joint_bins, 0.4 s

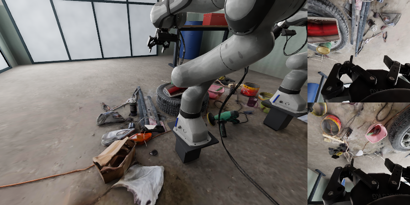R joints -4 -64 -6 -160 -2 126 -6, 350 -492 609, 49 0 -87, 1 100 1, 87. L joints 4 -54 5 -158 7 133 8, 387 506 593, 47 9 -88, 2 99 11, 88. Camera -492 829 740, 81 -28 -51, -33 -94 0

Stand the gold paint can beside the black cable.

128 128 128 128 128 128 128 254 145 191 97 147 138 174 132 255
